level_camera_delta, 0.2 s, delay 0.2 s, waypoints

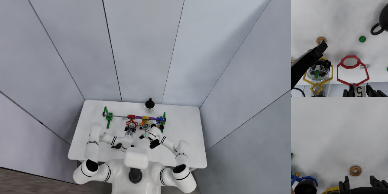R 19 1352 467, -19 94 30, -85 0 -53, 49. L -89 1241 499, 1 74 67, -100 -5 7, 27. Camera 1409, 2 84 54, 100 -3 0

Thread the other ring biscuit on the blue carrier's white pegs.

R499503500499495500501 L501501509500500500473
